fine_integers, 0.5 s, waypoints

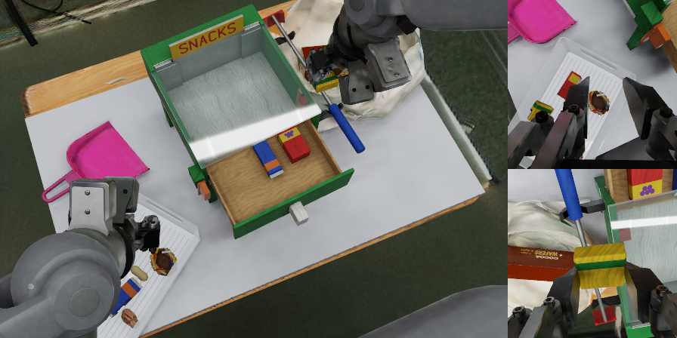R 512 -236 222, 28 3 -96, -1 100 3, 39. L 389 114 221, 45 -21 -87, -41 -91 0, 30. Camera 107 48 979, 36 -14 -92, -37 -93 0
51224,-23604,22153,-44,28616,416,3927,38866,11374,22072,28638,-6188,7658,3000

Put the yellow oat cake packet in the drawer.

42114,-7302,21377,-1107,28377,296,2290,38868,11354,22083,28633,-6196,7656,3122
